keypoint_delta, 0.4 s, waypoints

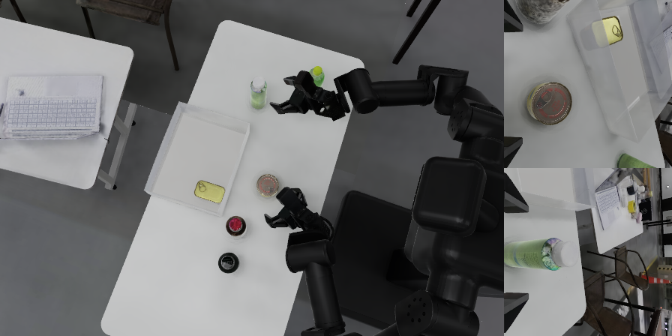R 80 1370 597, -76 50 41, 47 1 88, 88. L 75 1451 250, -52 71 47, 69 1 73, 106. Camera 1540, 0 97 24, 100 0 0

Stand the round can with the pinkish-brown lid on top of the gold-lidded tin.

R499501498502499507499499498 L501504518514503500506505508
